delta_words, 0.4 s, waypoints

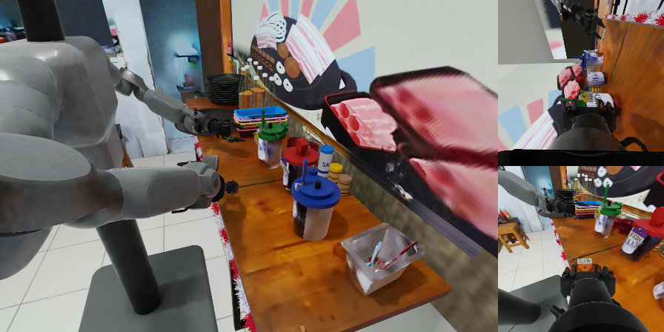R -77 521 684, 13 63 76, 99 -6 -12, 49. L -27 451 980, 83 -1 -55, 1 100 -1, 58. Camera 590, 0 53 85, 100 1 0

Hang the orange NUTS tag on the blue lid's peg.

R right 7 up 27 near 22 tipnear 7 ccw 20 tipright 12 close 42 L open 1
